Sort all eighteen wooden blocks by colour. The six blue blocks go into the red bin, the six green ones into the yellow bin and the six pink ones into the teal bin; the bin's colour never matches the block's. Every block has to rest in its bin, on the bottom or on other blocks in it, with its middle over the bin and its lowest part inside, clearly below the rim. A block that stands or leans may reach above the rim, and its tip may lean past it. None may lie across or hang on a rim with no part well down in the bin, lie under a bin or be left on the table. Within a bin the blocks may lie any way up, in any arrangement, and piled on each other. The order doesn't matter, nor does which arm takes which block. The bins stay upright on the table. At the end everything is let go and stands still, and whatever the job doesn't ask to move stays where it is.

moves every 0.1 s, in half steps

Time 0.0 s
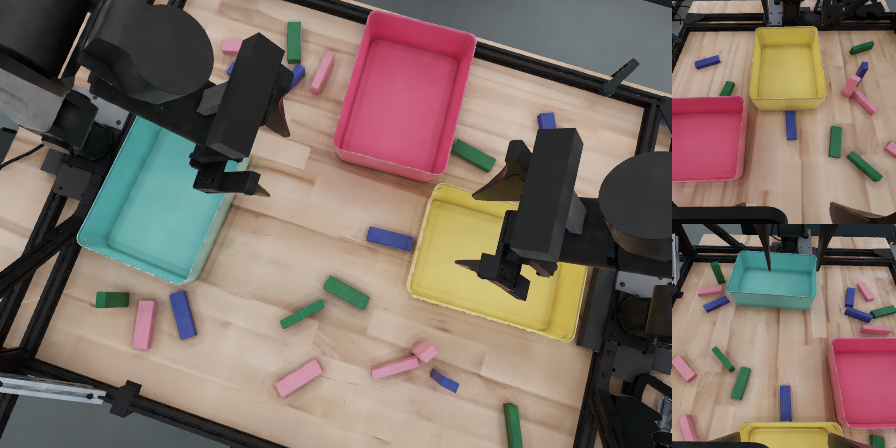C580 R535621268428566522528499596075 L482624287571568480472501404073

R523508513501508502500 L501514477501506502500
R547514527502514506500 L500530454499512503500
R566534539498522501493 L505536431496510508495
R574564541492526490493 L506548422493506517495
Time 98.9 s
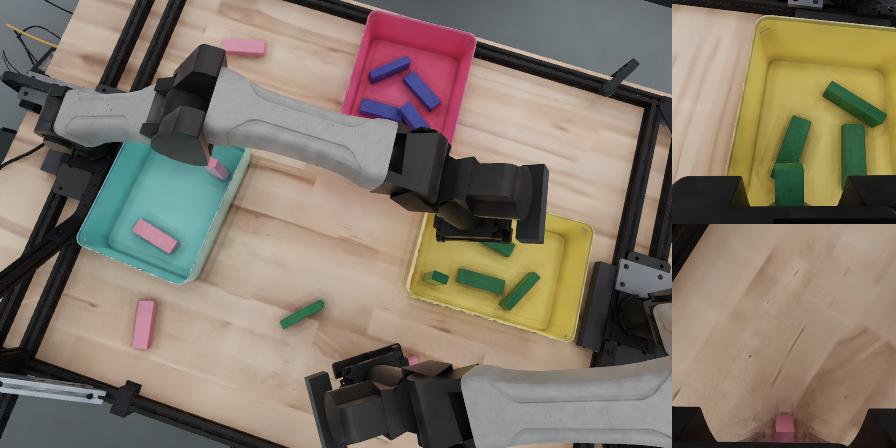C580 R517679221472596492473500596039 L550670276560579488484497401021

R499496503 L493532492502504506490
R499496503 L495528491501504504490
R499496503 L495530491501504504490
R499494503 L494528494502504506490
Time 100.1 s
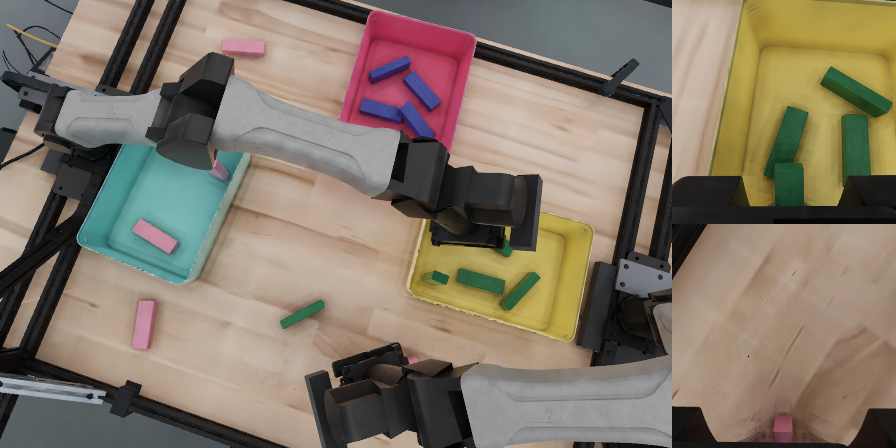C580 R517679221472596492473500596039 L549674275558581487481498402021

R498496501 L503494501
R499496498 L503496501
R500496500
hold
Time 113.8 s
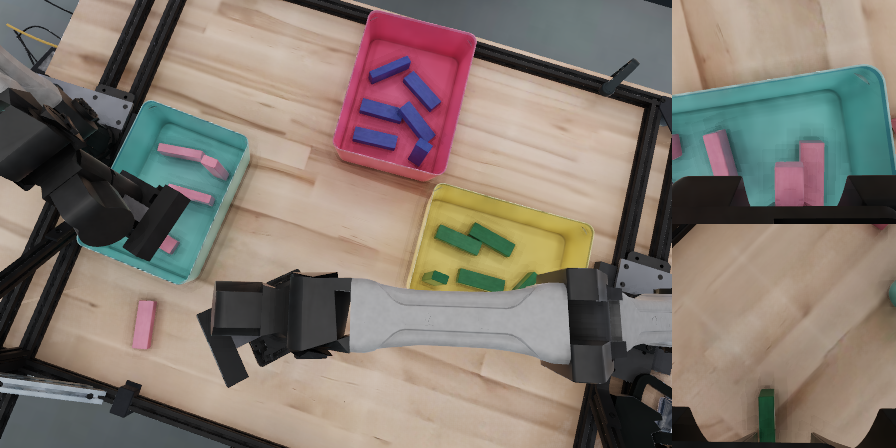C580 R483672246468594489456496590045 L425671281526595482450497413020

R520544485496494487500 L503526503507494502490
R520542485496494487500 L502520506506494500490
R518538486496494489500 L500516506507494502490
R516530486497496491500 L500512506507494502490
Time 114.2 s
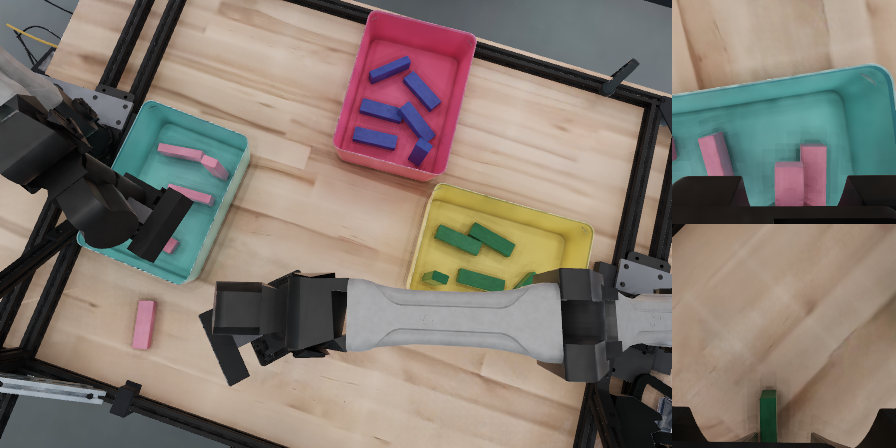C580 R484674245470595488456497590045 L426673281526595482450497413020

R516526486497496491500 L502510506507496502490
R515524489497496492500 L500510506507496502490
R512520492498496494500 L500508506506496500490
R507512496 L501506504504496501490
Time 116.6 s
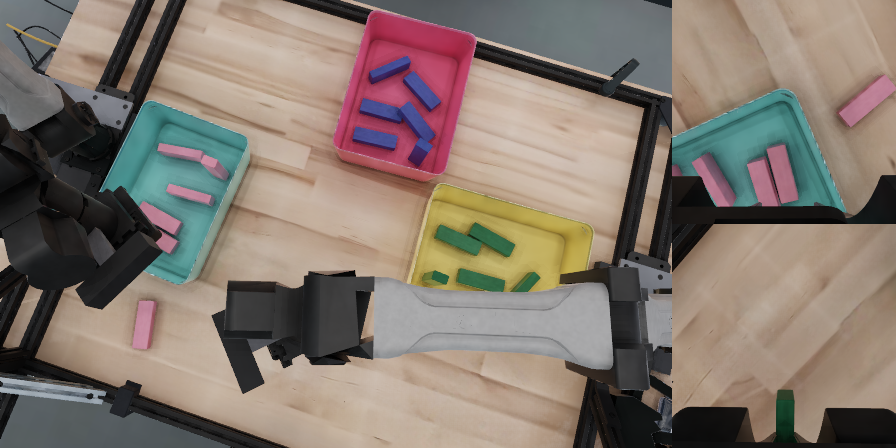C580 R494663244477596486459503591012 L424659271521596480428502431045

R565412544504534499490 L502468415496558501500
R576416545504536499490 L503472406494562500500
R580422543504538501490 L503478400493564498500
R581424541504538501490 L503484400493564498500
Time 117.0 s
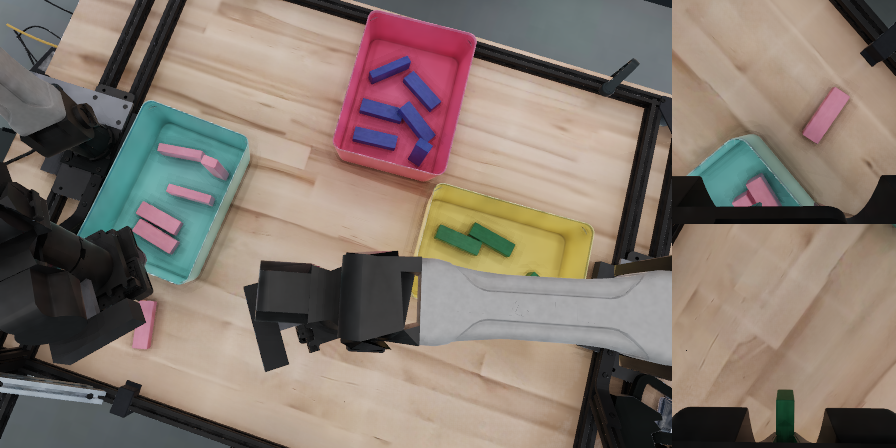C580 R506656248481598490472505596012 L425658259514596477411502454045

R581432541504540501490 L502500403494564500500
R583442540506540500490 L500512405492564501500
R587452539506540500490 L493532427494560502500
R586456537507540502490 L485548448499556503500
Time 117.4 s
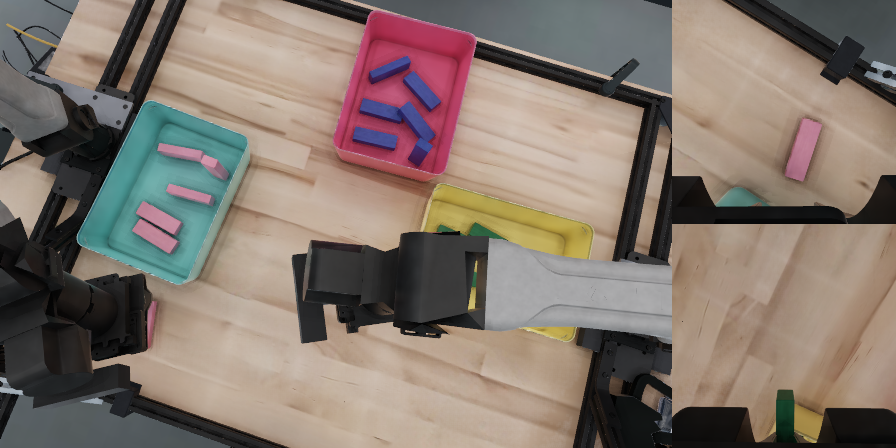C580 R521652252486599493488505599012 L426663247507596473402501479045

R584462538507542502490 L482550464499550503500
R584466538507542502490 L481554475499546504500
R581480536507542502490 L481550487501538504500
R579494535509542501490 L484546490501530504500
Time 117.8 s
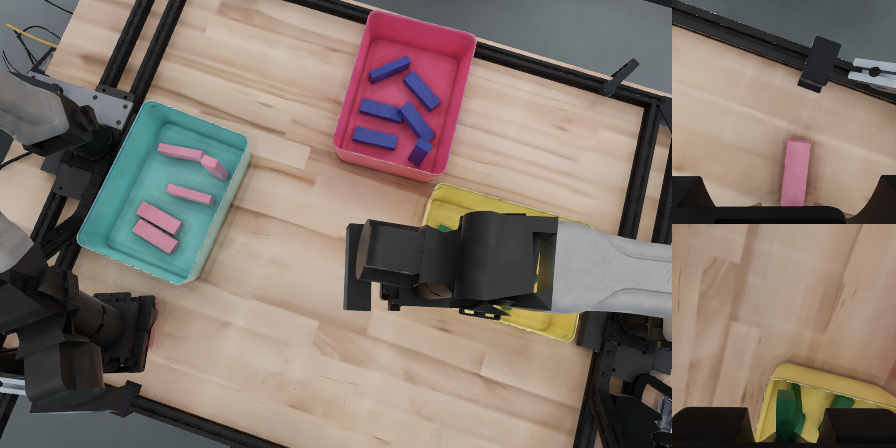C580 R535651255489599497506504600012 L425671242502596472400501498045

R565516531509540501490 L484536490501524504500
R554534529508540499490 L486530490499518504500
R537546524508534497490 L489524491499514504500
R526546521506528494490 L489520491499512504500
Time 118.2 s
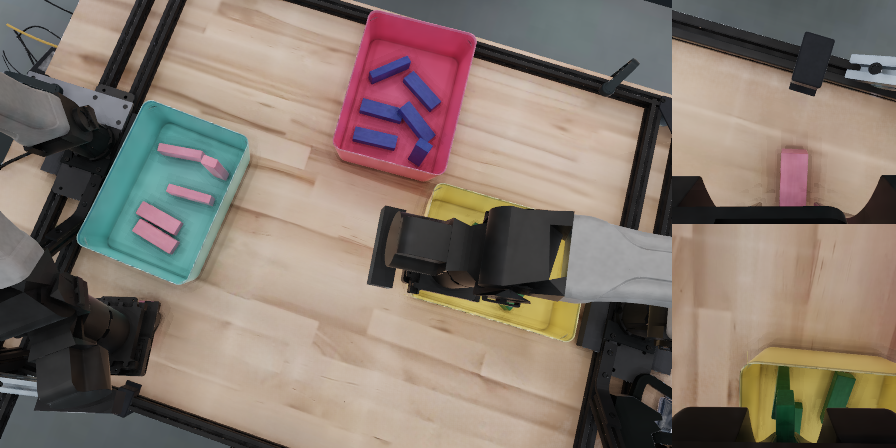C580 R542658257490599500521502598012 L424676241500596471400501503045

R519532519506522494490 L489514493499510504500
R523546518504518488490 L491512492499508503500
R523560518506518485490 L492512490499508503500
R525560519505516484490 L493510492499508503500
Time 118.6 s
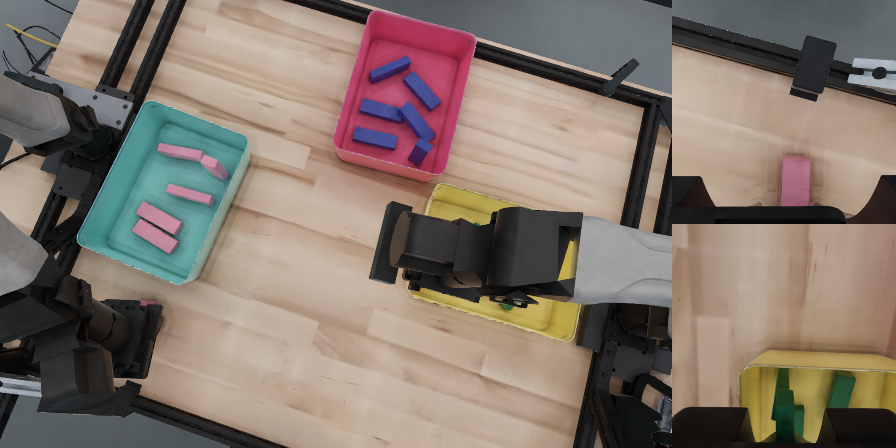C580 R542658257487599501525502597012 L425677240500596471400501504045

R523570520504514482490 L494510494499508504500
R523576520504514482490 L493508492499508503500
R521576520504514482490 L494506494499506503500
R520580521504512482490 L494504496499506503500
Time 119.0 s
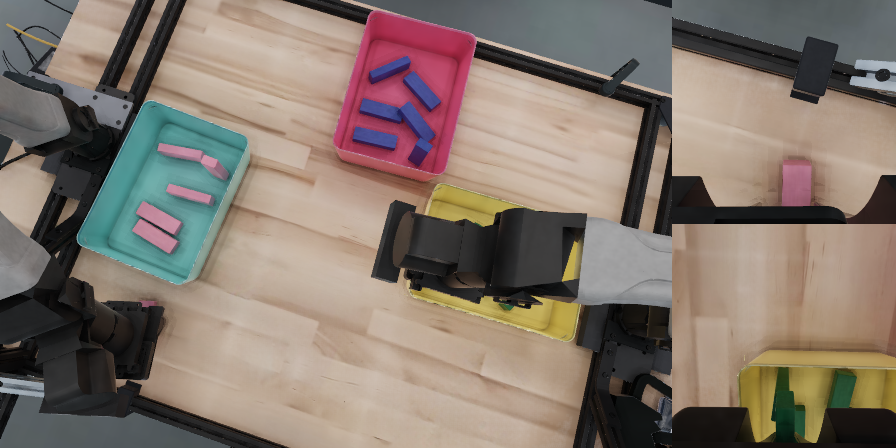C580 R542659257486599501527502596012 L425678239500595470400501504045

R517582520504510482490 L492504496501506504500
R515586520504510482490 L492504496501506504500
R519592519504510482490 L492504496499506503500
R500500500500500500490 L500500500500500500500
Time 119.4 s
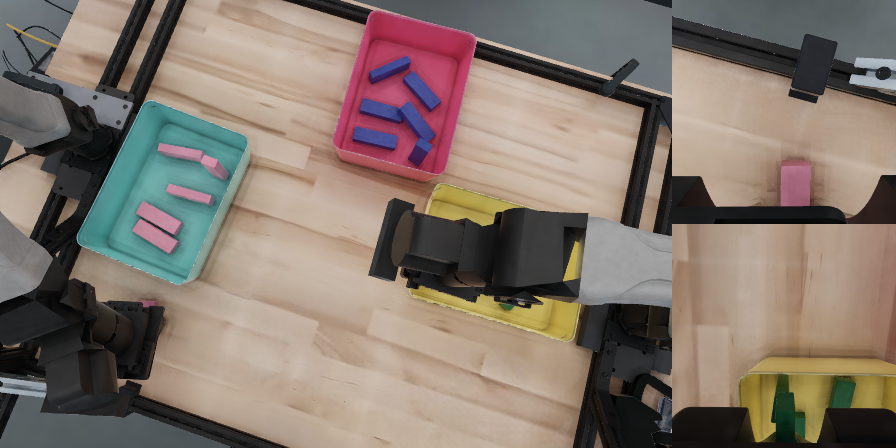C580 R539659258482598503527502596012 L424679239499596471400501505045

R500500500500500500490 L500500500
R512504498497500492490
R503504501
R503502501
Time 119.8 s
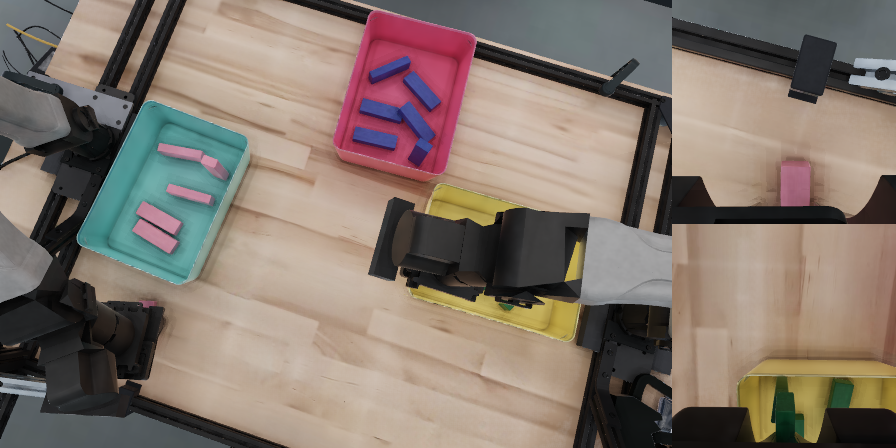C580 R540659258483598503527502596012 L424679239499596471400501505045

L500498500
hold
hold
hold
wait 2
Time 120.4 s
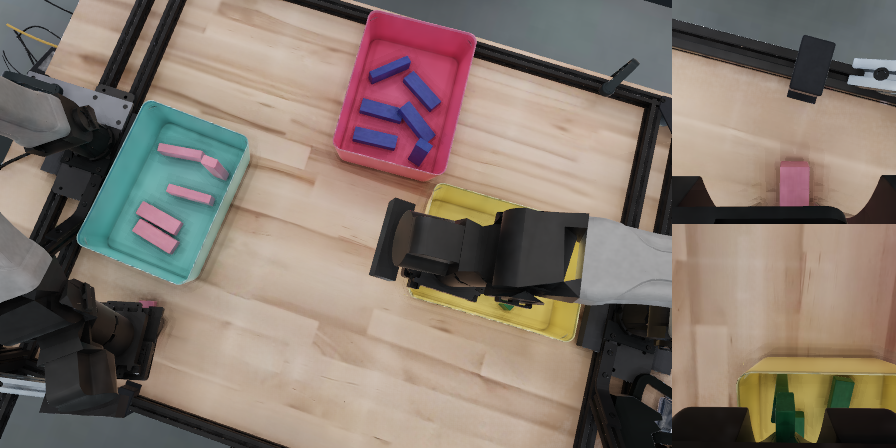C580 R540659257484599503527502596012 L424679239499596471400501505045

R497500503
R497500503
R497500503
R495500504
R495500504
R494474519502506506490 L500498500500500500476
R492448534504512511490 L500498500500500500476
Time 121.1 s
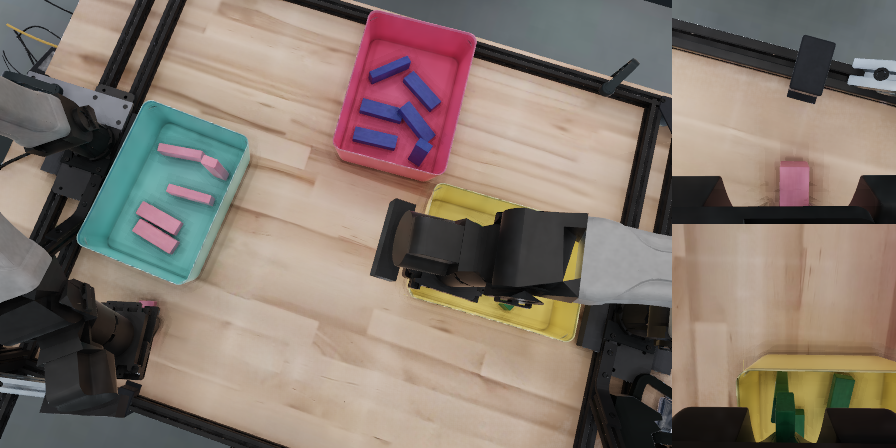C580 R541658257486599502528502596012 L424679239499596471400501505028

R488434542505514515490 L500498500500500500489
R500450544504514513490 L502498499498500501491
R519472540505514509490 L501498497498500501490
R523506532503510503490 L507484489493500498491
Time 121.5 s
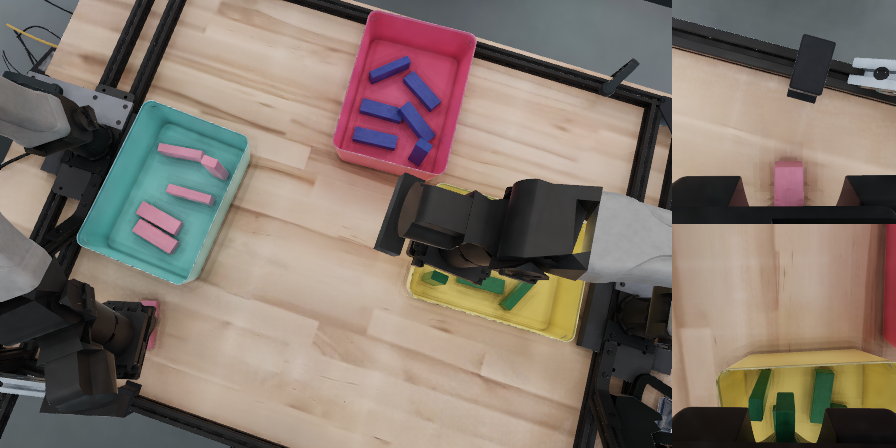C580 R543656263486599503535502594012 L424679239499596471400501505021

R523534526504506499490 L514470479488500496492
R513548519504500499490 L514440485488498496479
R511550515503498497490 L515412489485496494479
R508536512 L517416482483498493480
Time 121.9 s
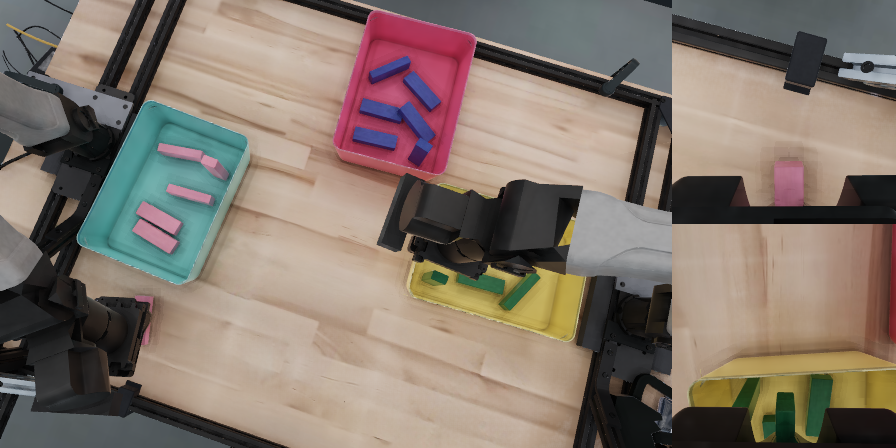C580 R544664264487599503535502594012 L424673240499596471400501505020

R510524511503498497490 L518412486481492494490
R504516511 L515414506489486497490
R502518512 L514404518491482497490
R504514511 L521420501486484496490
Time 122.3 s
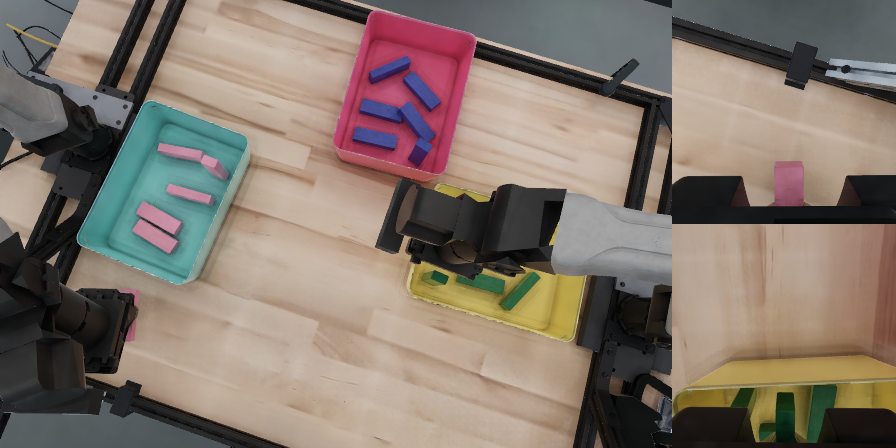C580 R545668264488599503533501594012 L423662243500595470400500501020

R505514509 L523428513486480496490
R501516510 L523434537492474496490
R503512509 L519446534493476498490
R505512509 L521458539492474496490
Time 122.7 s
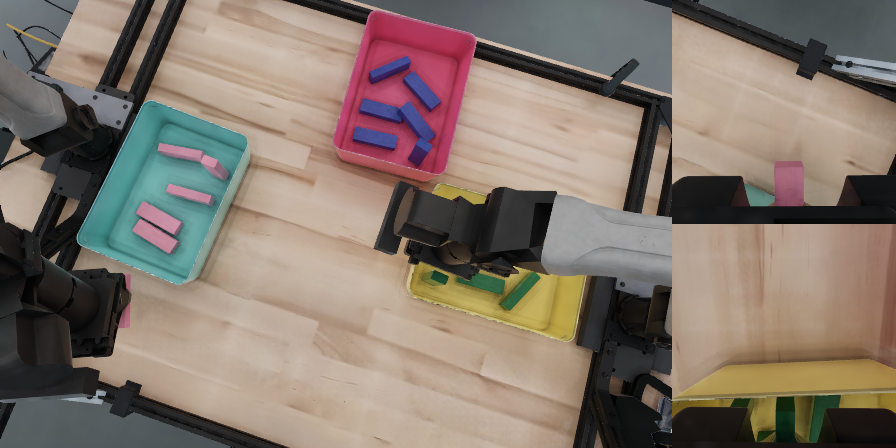C580 R545671264488599503533501594012 L424655249503595469400500491020

R503510509 L518474555497470499490
R497512511505500503490 L519484578499462498490
R496512512 L519494591500458500490
R496508512 L522512592500452500490
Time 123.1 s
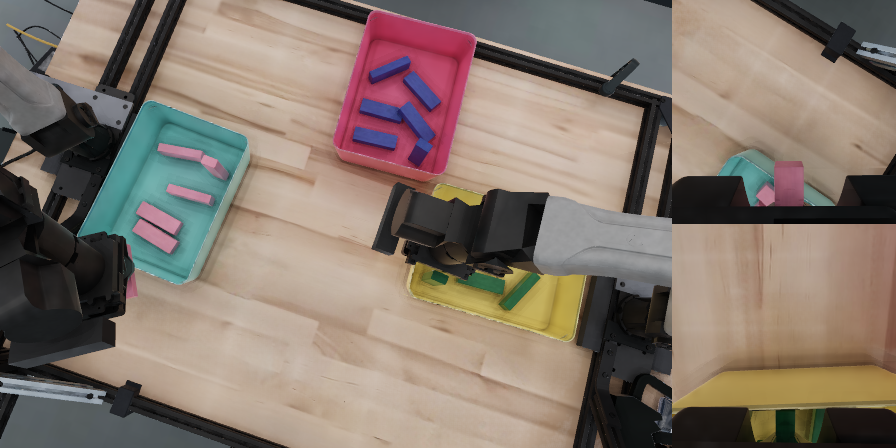C580 R544673264488599503533501594012 L427652260508595469404500473020

R495504510505500503490 L524524587498450501490
R497500509506500504490 L525546570500452500490
R497500509 L525558551500456500490
R503498509 L517544532501470502490
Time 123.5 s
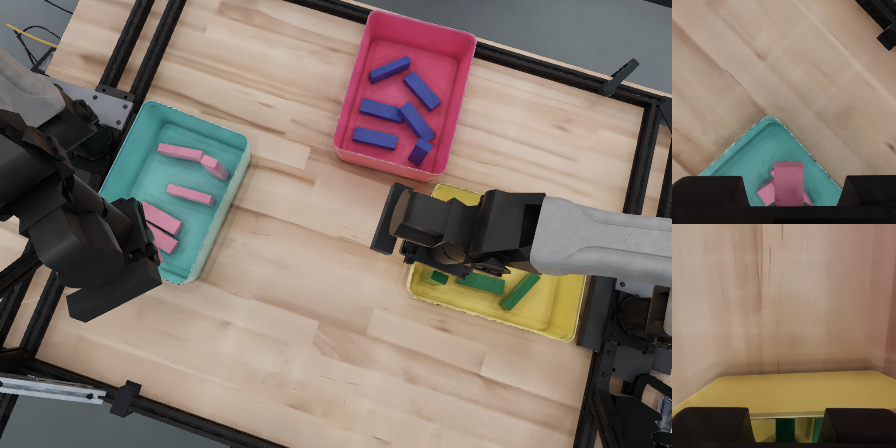C580 R543674265487599503533501594012 L430659271514595472412499452020

R503498509 L512544523503478503490
R503496509 L512544511503484501490
R503496509 L508538512505488503490
R501496508 L505540515508488504490
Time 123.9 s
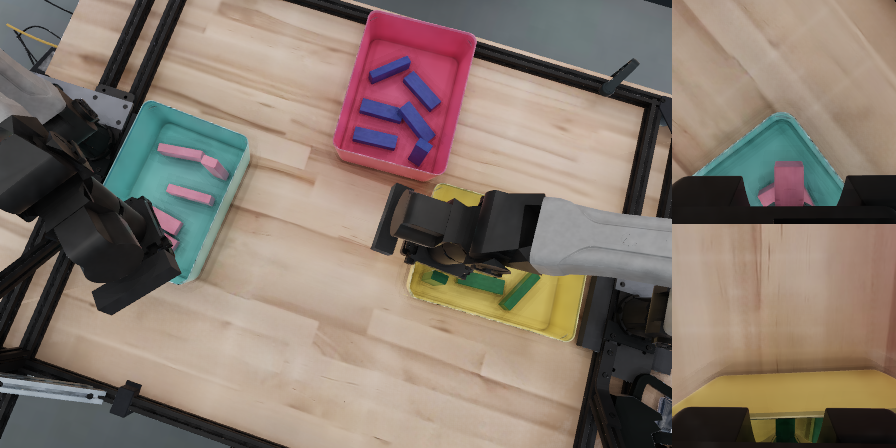C580 R544674265488599504533500594012 L431664271515595474416499446020

R498494507 L509538510505490503490
R497494505 L509532508503490501490
R499494504 L506530511503492503490
R499494503 L507528508503494501490
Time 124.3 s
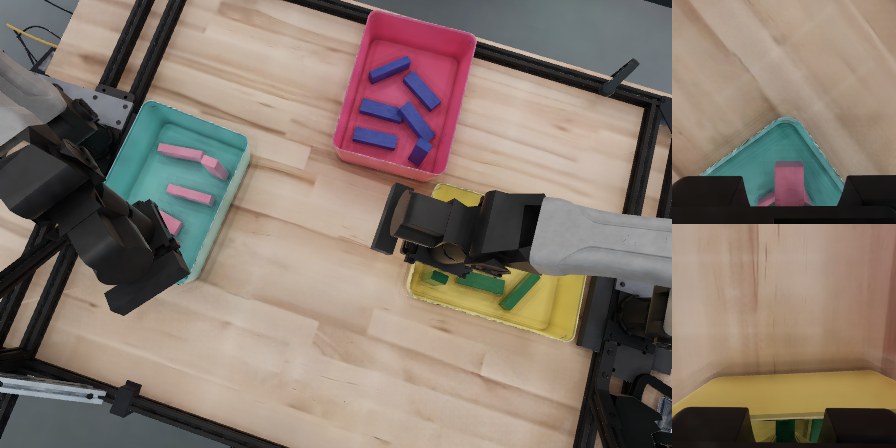C580 R544675265488599505533499594012 L432668271516595474417499445020

R499494503 L507524508503494501490
R498492501 L504522507
R498494501 L507520502
R498494501 L508522499502496499490
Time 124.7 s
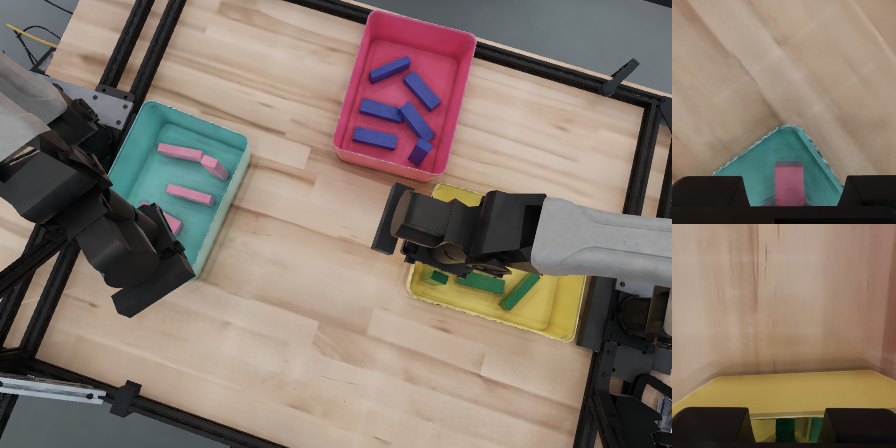C580 R543674266487599505533499595012 L433670270516595474417498444020

R498494501 L508522499
L505520503
L502516506
L501514508
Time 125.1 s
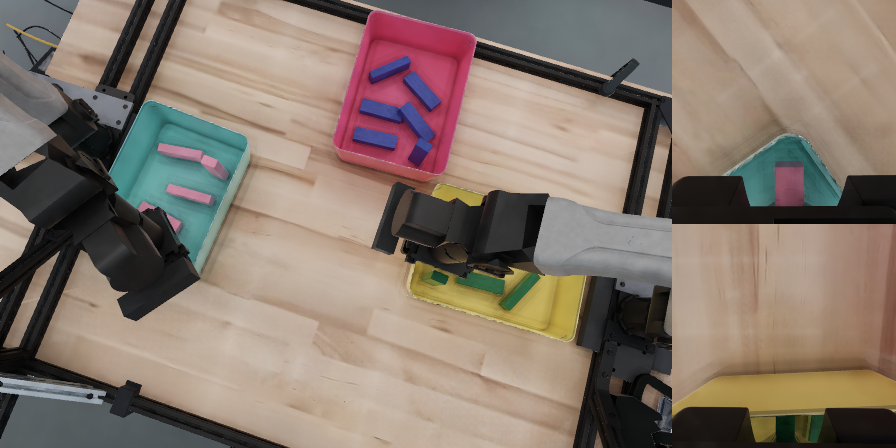C580 R543674266487599505533499594012 L433671269516595474418499443020

L503512508
L501512508
L501510508
L501508508
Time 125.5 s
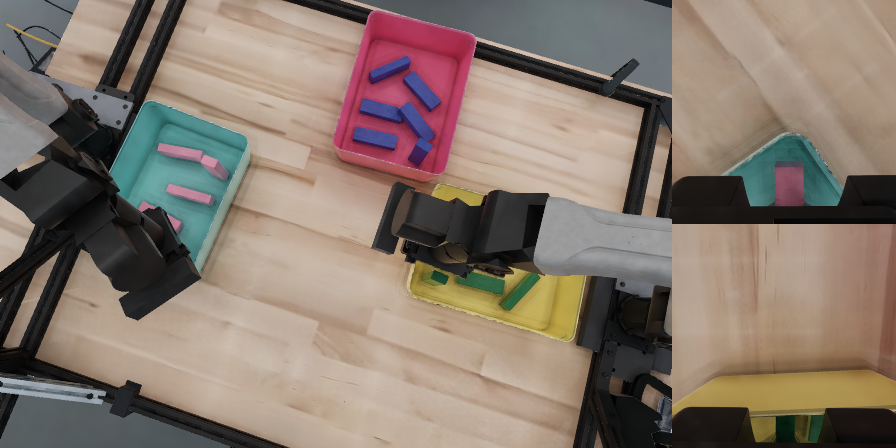C580 R543674266487599505533499594012 L433672270516595475418499443020

L501504504
hold
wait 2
R496488501501500504518 L503500501498500501518
R493478504503502508518 L501500502498500501518
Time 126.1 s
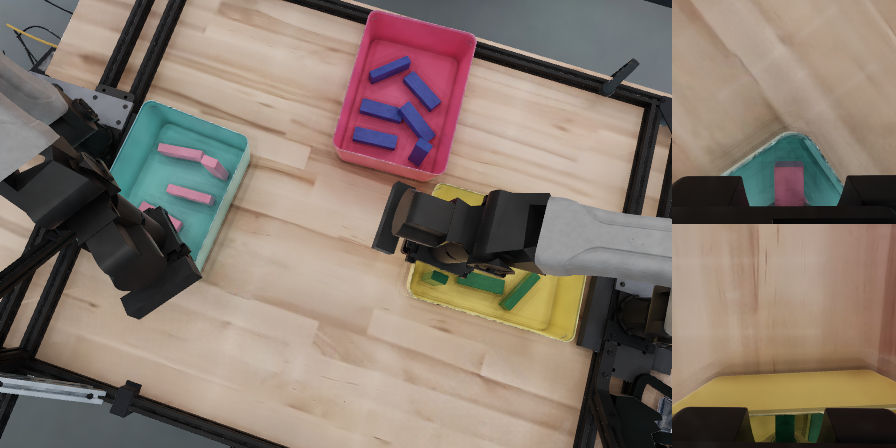C580 R543673266486599506533499594022 L433673270516595475418499443030

R516464497502502506516 L508486491494502496517
R541456491 L513470481489502491500
R560450484501500502510 L513442483489502491500
R564450483499500504511 L511414484489502491500
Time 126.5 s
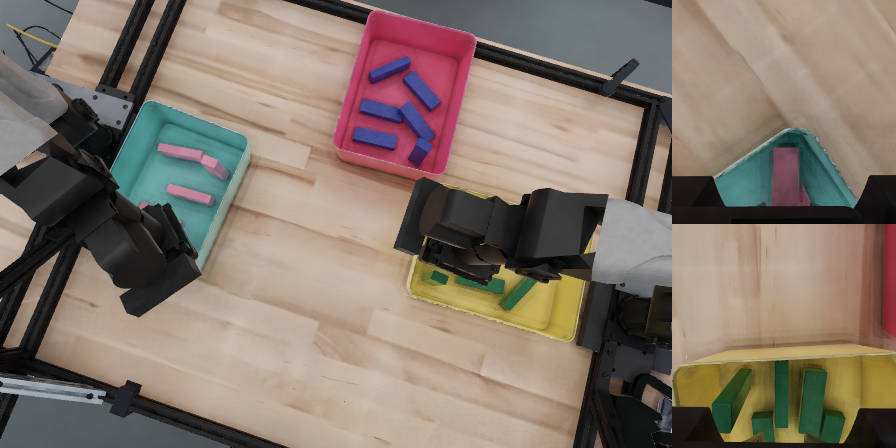C580 R549664264482598507534500594037 L433671271516596476418499442038

R561450482501498508512 L515394482489498491506
R560450482502498512506 L520388479486494490506
R553456482503496509500 L520402483489490493505
R547464484503496508500 L517416488492486494500
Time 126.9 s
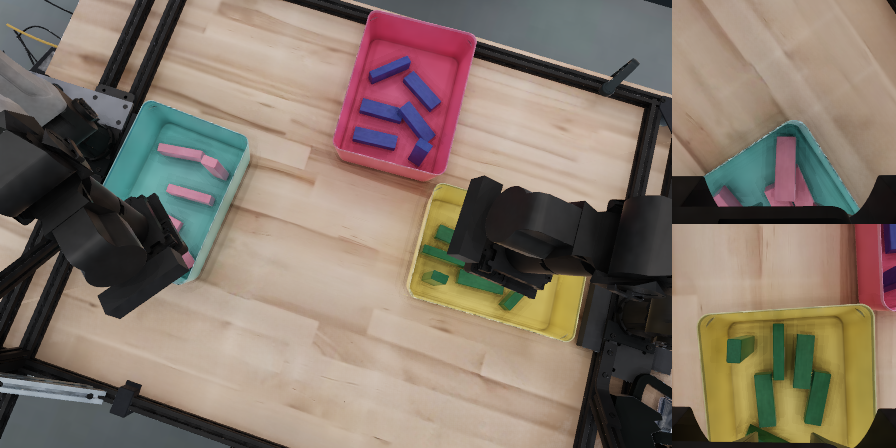C580 R558653262473596510534500594044 L433658271517596476420499440044

R535476486 L516430491497486497500
R532484487 L515440493500486500500
R533482485498494494500 L524444496500484500500
R536474482498494494500 L533450498500482500500
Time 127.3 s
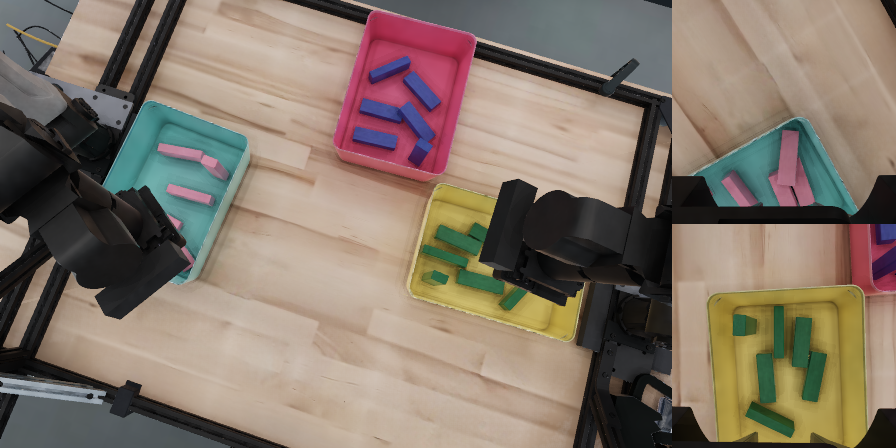C580 R565649260474596510533499594044 L435650271516597479424498435044

R521480487497494497500 L530460496499486498500
R502486493 L520470491497494497500
R491494497 L512480492
R489494497 L508480493
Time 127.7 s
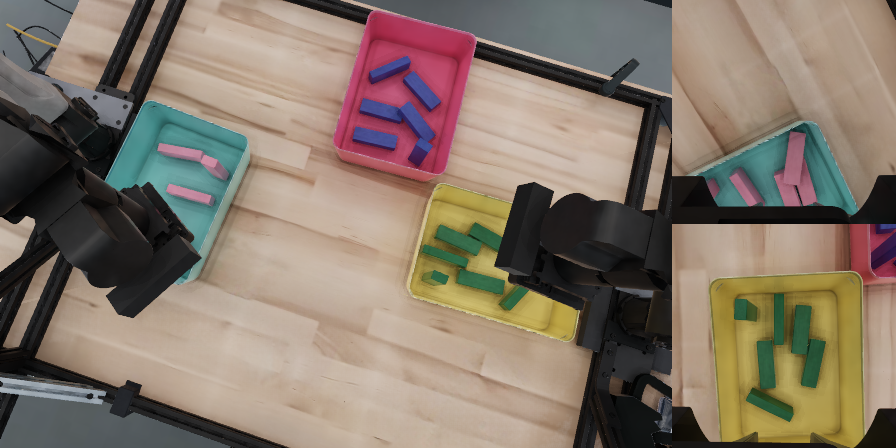C580 R568647259475596510533499595044 L437649272516597481427499432044

R489494497 L508480493
R489494497 L508480493
R491496497 L508484493
R493498498 L505492496
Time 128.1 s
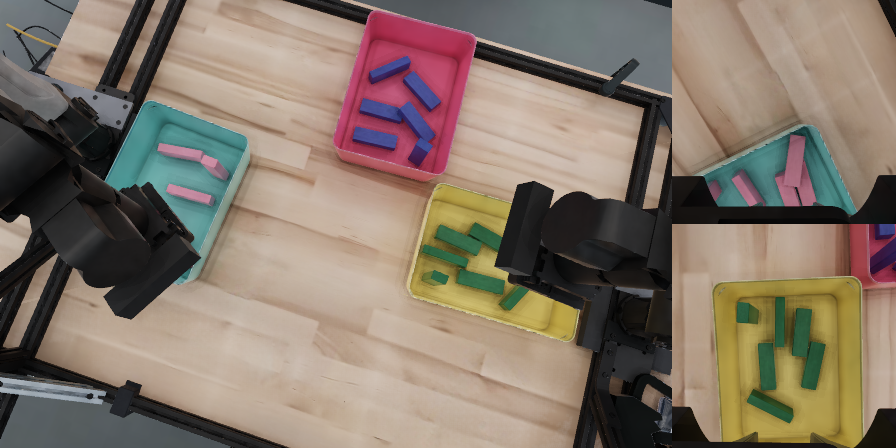C580 R567647259474596509532499595044 L438647271518596480427499432044

R495502497 L501496497
hold
hold
hold
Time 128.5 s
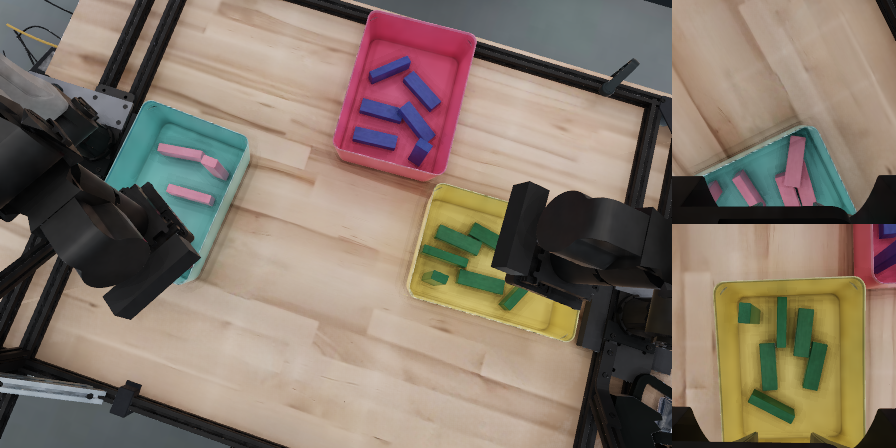C580 R567647259474596508531500595044 L438646271518596479427499431044

hold
hold
hold
hold
